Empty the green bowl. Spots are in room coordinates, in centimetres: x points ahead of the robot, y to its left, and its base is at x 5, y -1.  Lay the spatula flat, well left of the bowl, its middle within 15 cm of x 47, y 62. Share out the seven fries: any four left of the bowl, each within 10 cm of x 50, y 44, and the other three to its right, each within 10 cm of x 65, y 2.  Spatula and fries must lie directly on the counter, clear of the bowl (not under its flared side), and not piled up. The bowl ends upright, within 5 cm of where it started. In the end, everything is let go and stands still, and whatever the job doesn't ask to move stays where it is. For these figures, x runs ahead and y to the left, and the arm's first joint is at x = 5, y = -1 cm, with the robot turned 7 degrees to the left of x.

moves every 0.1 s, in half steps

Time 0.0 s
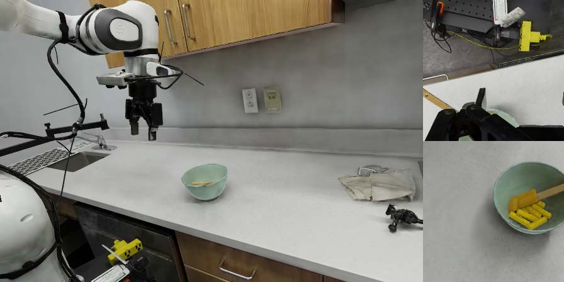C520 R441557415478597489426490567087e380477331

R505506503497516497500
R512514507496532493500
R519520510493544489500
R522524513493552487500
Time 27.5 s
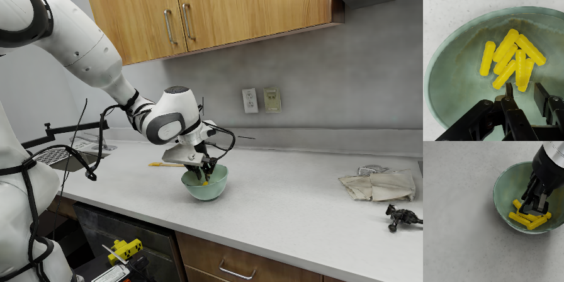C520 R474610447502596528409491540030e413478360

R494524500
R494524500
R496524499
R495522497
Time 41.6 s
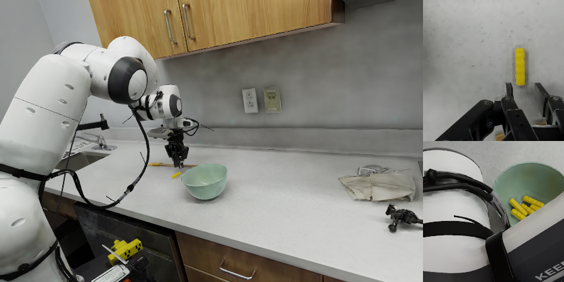C520 R443614497492599490424500565030e435504392

R538398424521516484492
R544426408523516484492
R545454402521516484494
R529476422515512488500
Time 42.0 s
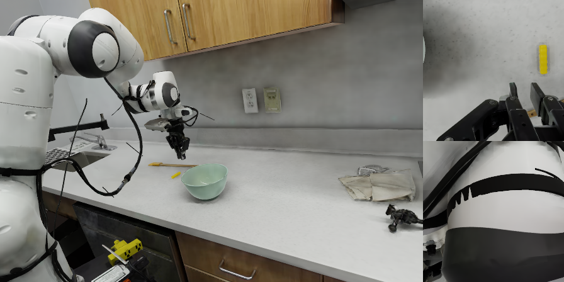C520 R451602486499600500429500571021e428490379

R529482428516510490500
R530478432518510489500
R536474431522510488500
R529474443518508489500
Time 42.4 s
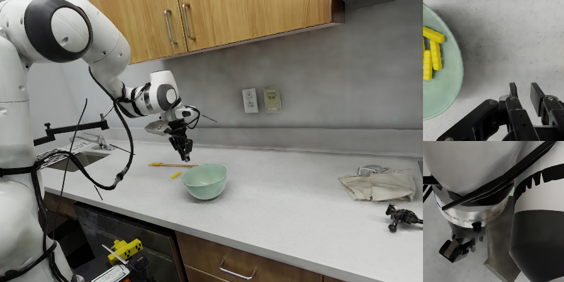C520 R457601475505600506433499574021e420483370

R534478440517508487500
R536480441517508487500
R545484435519508487500
R538486449518506489500
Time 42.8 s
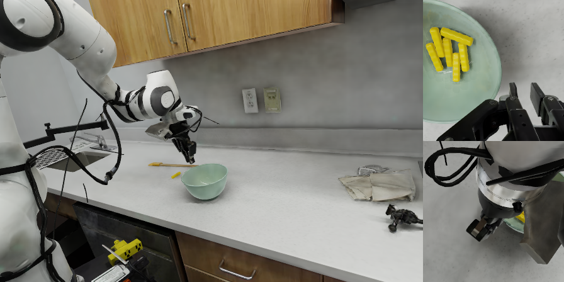C520 R463600465510599512437497577021e412479364

R544490447517506487500
R544492447517506487500
R547492449517506487500
R542492454516506490500
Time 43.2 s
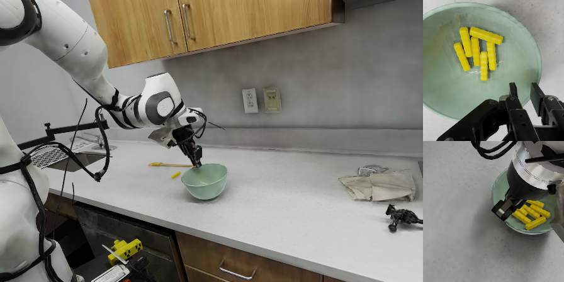C520 R470600457515597517439496579021e406477361

R536492464516504490500
R528490474514504490500
R524490481512502491500
R520490489511502493500
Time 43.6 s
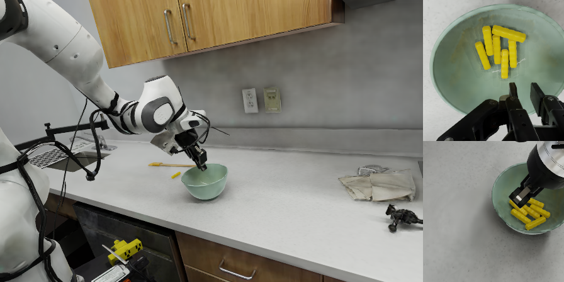C520 R475600449520596521442494581021e403476359

R517490494509500496500
R516490498509500496500
R515492500509500496500
R515492502509500496500
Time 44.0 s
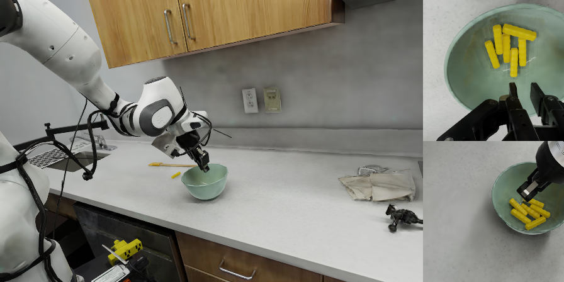C520 R477600446521595523443493582021e401476358

R513492503509500496500
R510492508507500496500
R507490511505498497500
R504490515505498497500
